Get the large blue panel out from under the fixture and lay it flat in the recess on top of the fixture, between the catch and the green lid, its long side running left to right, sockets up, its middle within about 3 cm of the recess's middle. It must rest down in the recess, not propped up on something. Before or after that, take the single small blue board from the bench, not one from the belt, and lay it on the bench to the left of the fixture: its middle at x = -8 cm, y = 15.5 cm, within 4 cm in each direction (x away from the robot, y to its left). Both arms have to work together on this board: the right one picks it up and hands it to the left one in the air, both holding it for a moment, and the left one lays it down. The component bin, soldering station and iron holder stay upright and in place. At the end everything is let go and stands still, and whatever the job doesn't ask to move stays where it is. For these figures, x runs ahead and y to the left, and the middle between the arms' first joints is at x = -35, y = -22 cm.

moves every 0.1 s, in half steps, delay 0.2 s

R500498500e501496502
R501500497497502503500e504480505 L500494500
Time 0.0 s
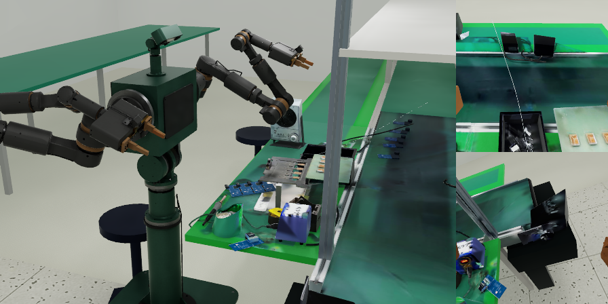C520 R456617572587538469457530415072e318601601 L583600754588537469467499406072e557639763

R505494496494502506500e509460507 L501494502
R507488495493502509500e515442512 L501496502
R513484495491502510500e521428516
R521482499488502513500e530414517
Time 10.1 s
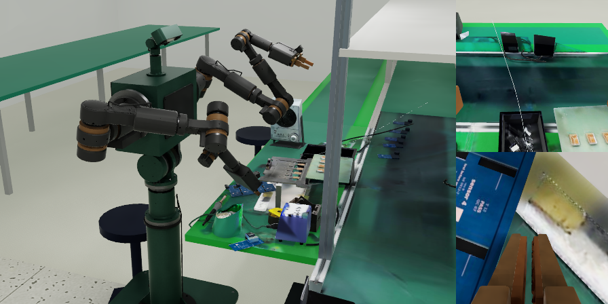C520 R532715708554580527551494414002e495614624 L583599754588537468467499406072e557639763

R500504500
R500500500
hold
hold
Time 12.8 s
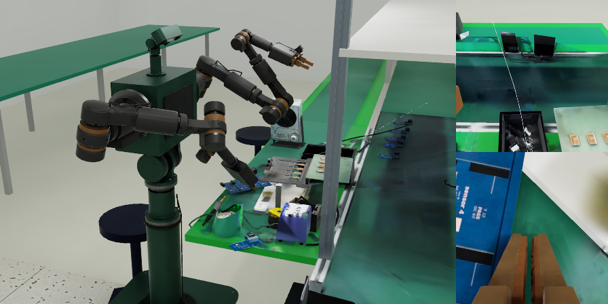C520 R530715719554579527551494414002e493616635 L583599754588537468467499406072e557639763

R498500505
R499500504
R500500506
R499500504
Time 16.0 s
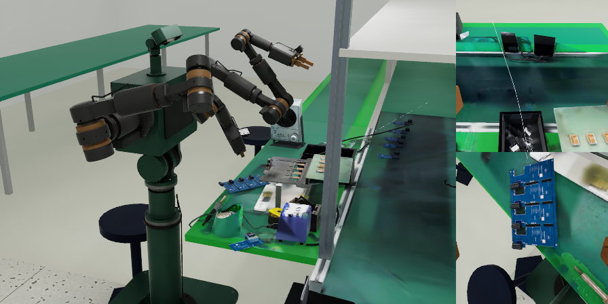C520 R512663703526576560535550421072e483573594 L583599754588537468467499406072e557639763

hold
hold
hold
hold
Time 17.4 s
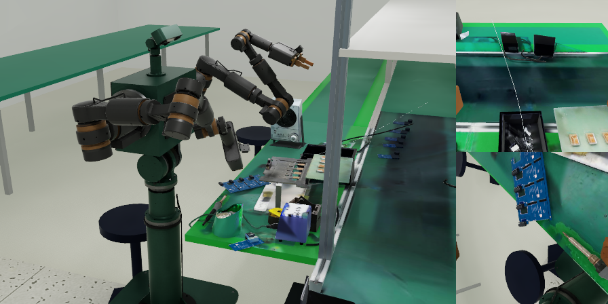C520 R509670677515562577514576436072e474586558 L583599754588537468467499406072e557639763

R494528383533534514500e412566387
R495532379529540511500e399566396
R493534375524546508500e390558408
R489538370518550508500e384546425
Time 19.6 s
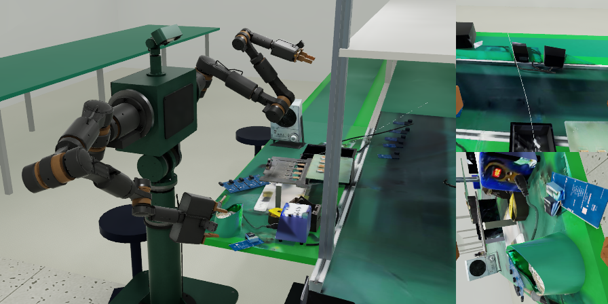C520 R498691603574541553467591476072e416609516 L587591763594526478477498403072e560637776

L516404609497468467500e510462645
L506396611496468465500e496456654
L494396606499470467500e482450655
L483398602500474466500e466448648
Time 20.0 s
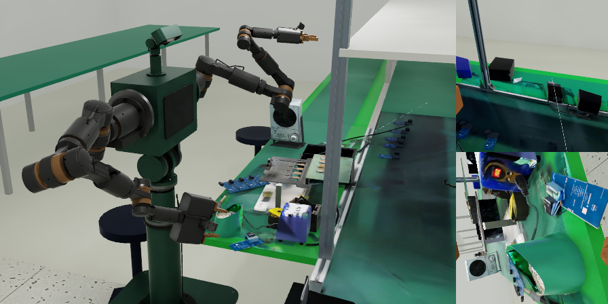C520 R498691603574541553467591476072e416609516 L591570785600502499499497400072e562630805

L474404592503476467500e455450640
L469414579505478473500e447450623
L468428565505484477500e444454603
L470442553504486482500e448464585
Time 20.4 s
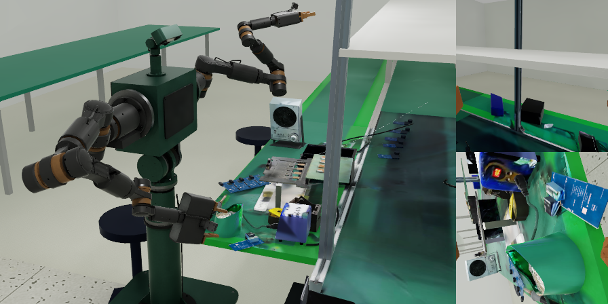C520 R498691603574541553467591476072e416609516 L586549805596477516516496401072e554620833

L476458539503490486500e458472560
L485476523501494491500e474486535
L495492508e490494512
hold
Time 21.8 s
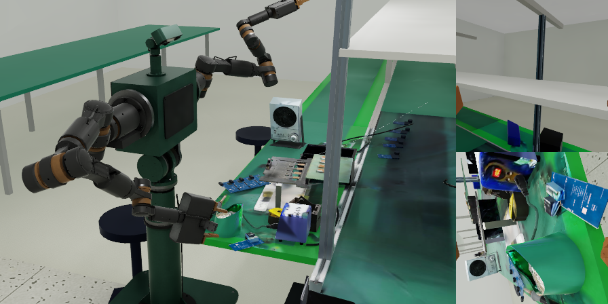C520 R498691603574541553467591476072e416609516 L583540814591465524523494403072e545616849

L515518518494496496500e495536508
L516518520495496493500e491540510
L514522522495494493500e487544511
L513526525496494495500e485544512
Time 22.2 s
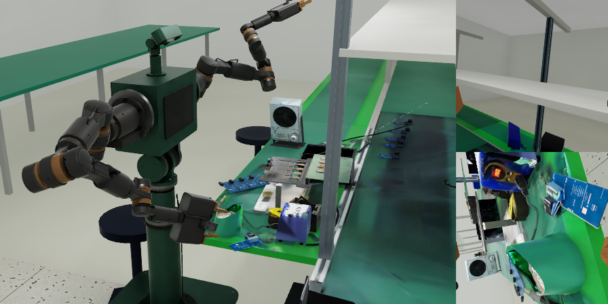C520 R498691603574541553467591476072e416609516 L585543818588462528526488404072e543623851

L513524523497494492500e483546512
L509526524498492490500e479546514
L507528525499490492500e476546515
L504528524501490491500e472544516
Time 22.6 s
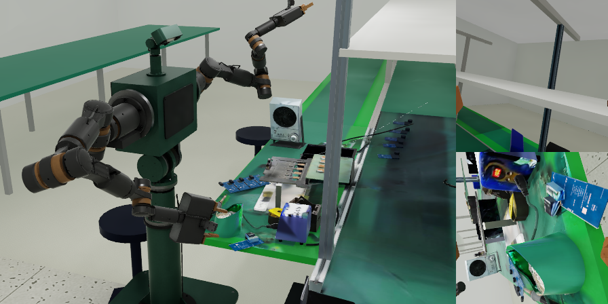C520 R498691603574541553467591476072e416609516 L587548824583456534530483406072e540633854

L499526520505492490500e465546521
L495526517507490491500e461544521
L494526513511490490500e459540521
L489524506513492489500e451540524
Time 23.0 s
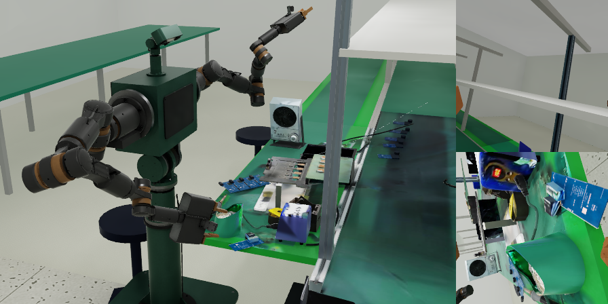C520 R498691603574541553467591476072e416609516 L586552829576449539535482408072e533642858

L485524499515492488500e451534524
L483522489519494489500e447530525
L482522479524494489500e444524527
L480524469526494491500e444518527
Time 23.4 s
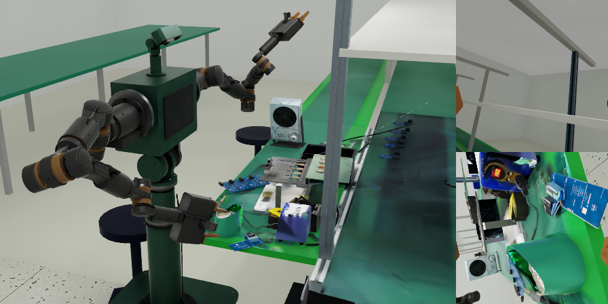C520 R498691603574541553467591476072e416609516 L582556829568436536539489408072e522649863

L479526459529498492500e442512527
L479528448533500492500e439508526
L478532440536502493500e441500525
L479538429537504495500e443494525
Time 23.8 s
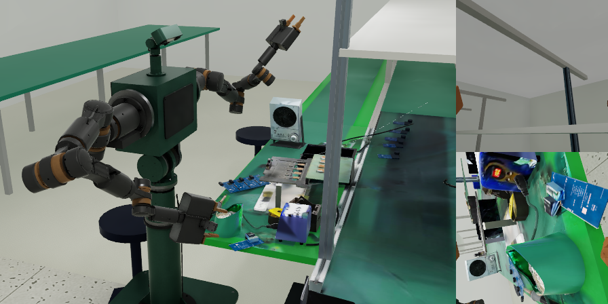C520 R498691603574541553467591476072e416609516 L576560821561424522541506409072e510652868

L478544421539506497500e447488523
L479552412540510500500e447482523
L479560407541510502500e452476521
L478570404543512501500e456472520
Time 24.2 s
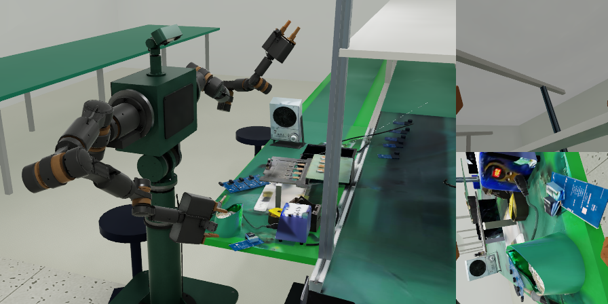C520 R498691603574541553467591476072e416609516 L570568804558419496537531412072e498650873

L475580401544514503500e457468517
L471588402545516507500e461466516
L468598405544518510500e463462515
L466606410544518510500e471460513
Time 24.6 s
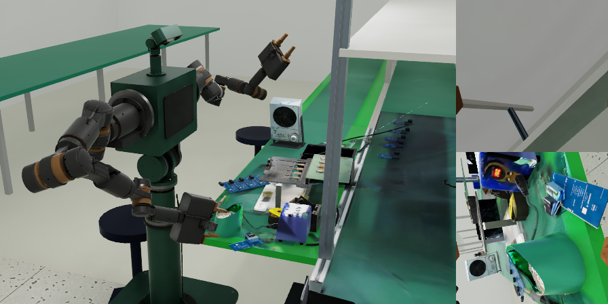C520 R498691603574541553467591476072e416609516 L564584782557427462527559424072e490644877

L461612416544520510500e476460511
L456616425543520512500e482458509
L452618432541518513500e486458507
L447620441539520514500e491460505
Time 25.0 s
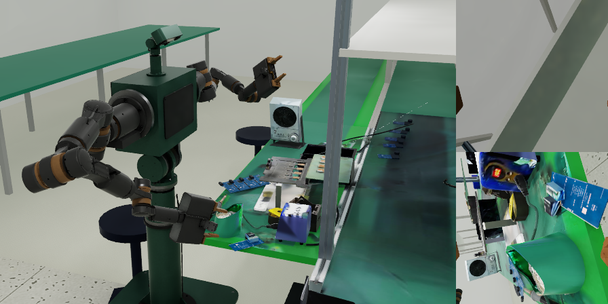C520 R498691603574541553467591476072e416609516 L554607763553448433512583445072e484635880

L444620450540520515500e493460505
L441618460537518514500e497462503
L438614469534518513500e501464502
L436610476535518515500e503466501
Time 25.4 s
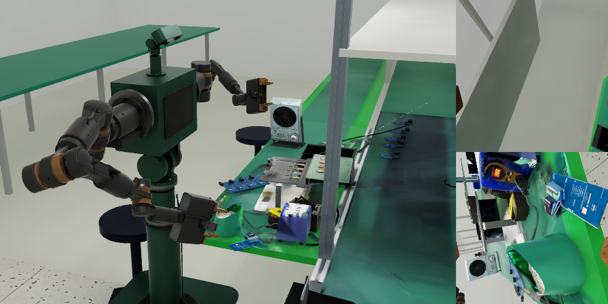C520 R498691603574541553467591476072e416609516 L542632751545476414497596471072e482626881

L435602485533518514500e504468499
L436596493530516513500e508470499
L437590497529516511500e510474498
L439582501526516512500e510476498
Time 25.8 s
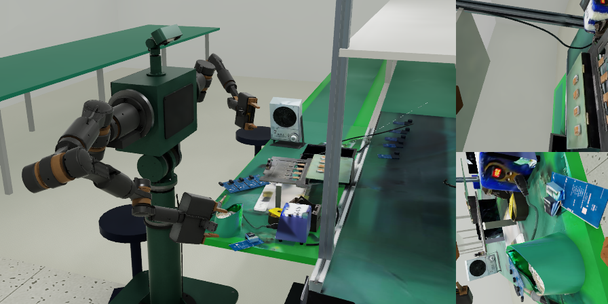C520 R498691603574541553467591476072e416609516 L528654748534502406486599497072e483619881

L443574506523514511500e512478498
L445568511522512509500e509480497
L447562513522510509500e509480497
L452554513520510508500e511484496
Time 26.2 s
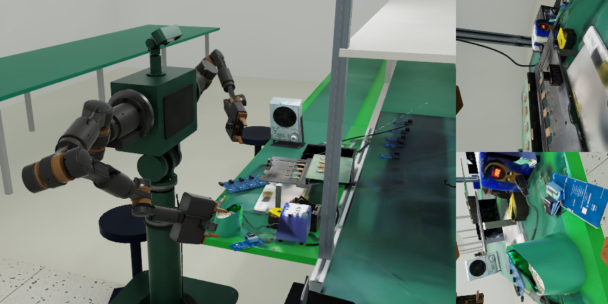C520 R498691603574541553467591476072e416609516 L515671749522522405480596518072e485614880

L456548514517510507500e509488497
L462542514515508507500e509490497
L466534512513508506500e509490497
L471530513510506505500e508492497
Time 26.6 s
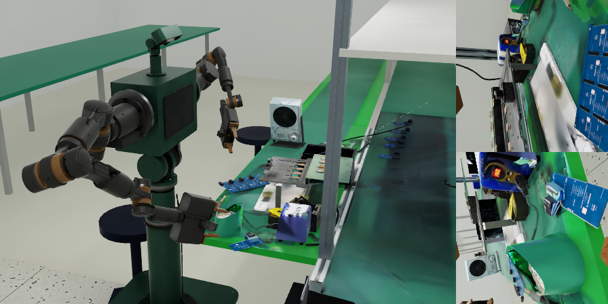C520 R498691603574541553467591476072e416609516 L506682752514536408477592532072e487611880

L474526511510504503500e506494498
L478520510508504504500e506494498
L484516508505504502500e506494498
L489512506e504498499
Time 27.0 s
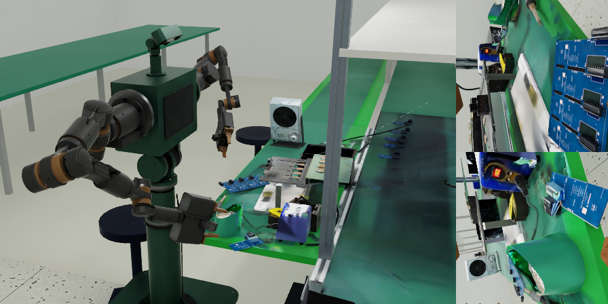C520 R498691603574541553467591476072e416609516 L500687754509543410476589540072e488610879

L495506504503502501500e502498499
Le500498500
hold
hold
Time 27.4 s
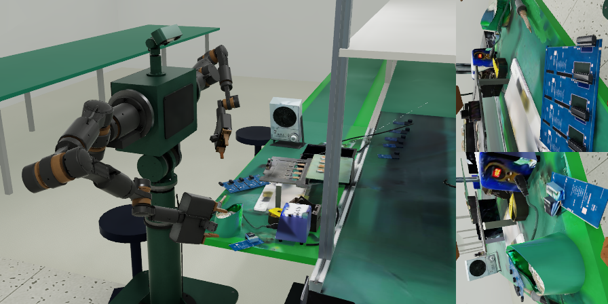C520 R498691603574541553467591476072e416609516 L499689755507544411476588542072e489609879

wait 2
L499504498e503508501
L502512493491502499500e513528500
L504522488480504499500e527552499
L505534485476506498500e538572495
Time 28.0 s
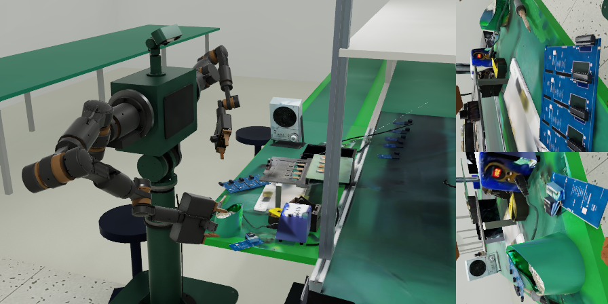C520 R498691603574541553467591476072e416609516 L498689754507541409477589539072e491613879

L503544486473506495500e547586487
L501552485471504491500e552596479
L495562487473502489500e557602469
L495566491476500485500e556600461
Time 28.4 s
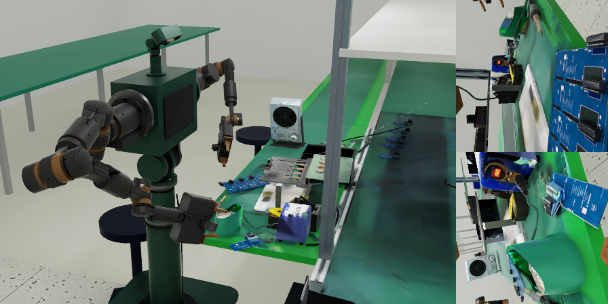C520 R498691603574541553467591476072e416609516 L499698751505522402482596520072e500630876

L494566494479500482500e551592454
L490560495482500481500e546582451
L489552498488500483500e539566454
L489540500493500486500e528548465
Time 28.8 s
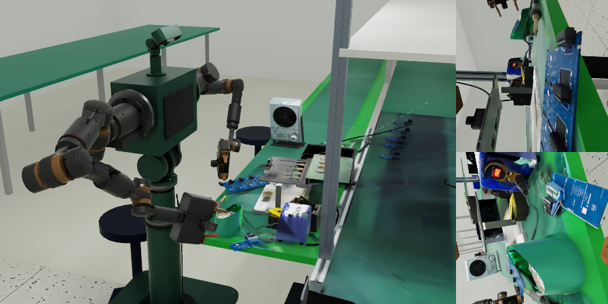C520 R498691603574541553467591476072e416609516 L499711750507504400496600503072e510648868

L493522498497500491500e515528477
L497508499e505510492
hold
hold
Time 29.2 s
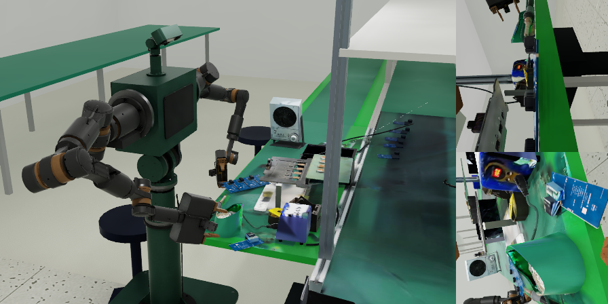C520 R498691603574541553467591476072e416609516 L497717750508499400503600500072e515657863

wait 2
L503502478e507512489
L506500434e519532470
L503496427e519536465
L500496464e508518482
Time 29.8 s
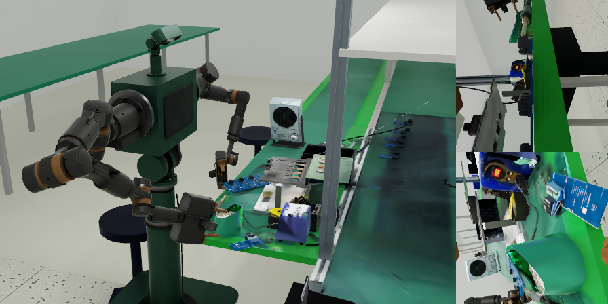C520 R498691603574541553467591476072e416609516 L498718744508501400503600501072e516659861

L497498492
hold
hold
hold
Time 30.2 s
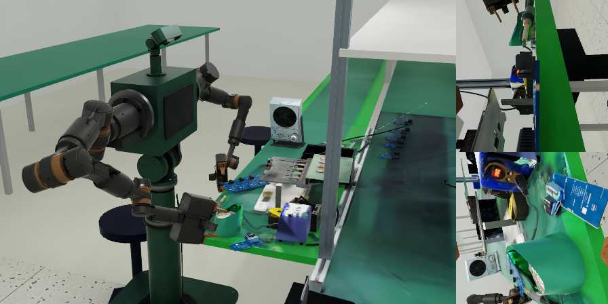C520 R498691603574541553467591476072e416609516 L498717739507499400503600499072e518662857

L500500500500500500460
L500500500500500500460
L500500500500500500460
L500500500500500500460
L500500500500500500460
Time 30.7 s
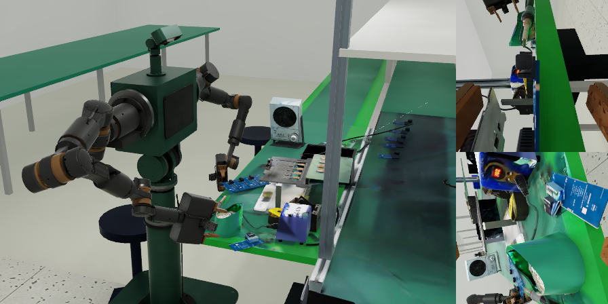C520 R498691603574541553467591476072e416609516 L498717739507499400503600499040e518662857

L500500500500500500471
L500500500500500500483
L500500500500500500494
hold
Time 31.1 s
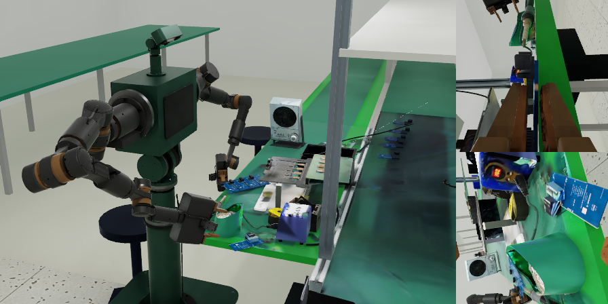C520 R498691603574541553467591476072e416609516 L498717739507499400503600499002e518662857

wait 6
L494478502
L489454504
L482432504
L477416506
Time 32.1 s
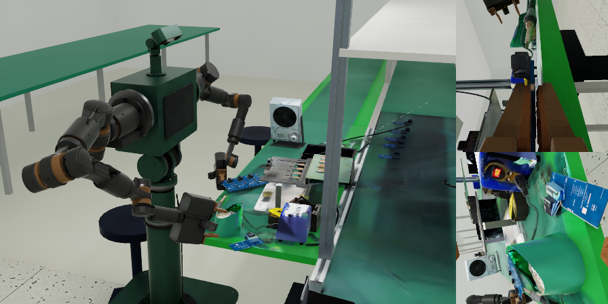C520 R498691603574541553467591476072e416609516 L496713739507500400502600500002e516659860

L482410504
L489410500
L498408488499496498498
L504410482499492498498
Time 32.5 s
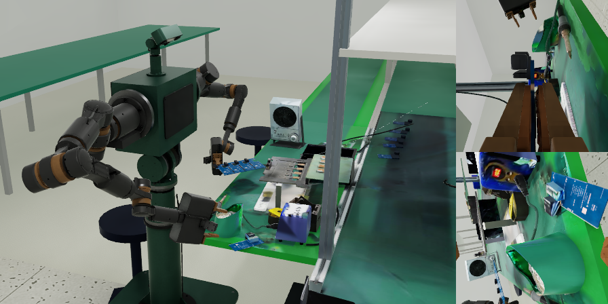C520 R498691603574541553467591476072e416609516 L492693739507500400502600500002e512650867

L506414475500484500498
L507416468500478500498
L501452480499488503498
L497490497
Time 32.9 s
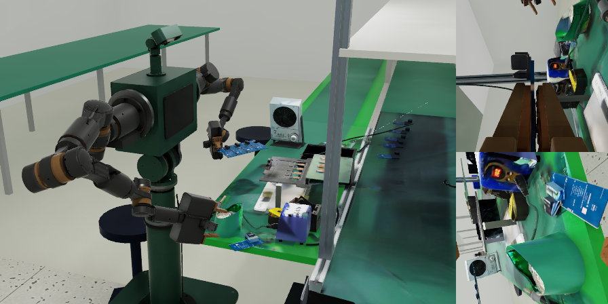C520 R498691603574541553467591476072e416609516 L494674734519500402505600501002e508645871

hold
hold
hold
hold
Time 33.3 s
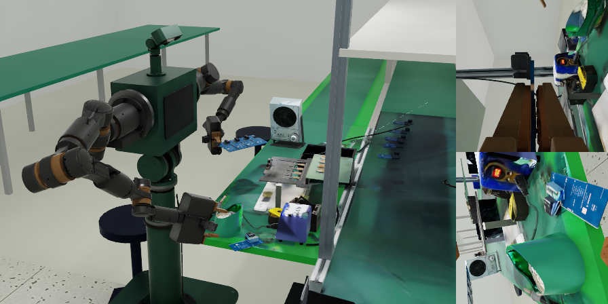C520 R498691603574541553467591476072e416609516 L493672733520499402503600500002e508648869

L502498495e503506497
L510498486496498495498e509522488
L522494473492494490498e516544475
L532490459488490491498e520564461
L542486446486486490498e520580448
L554484438486480490498e517594434
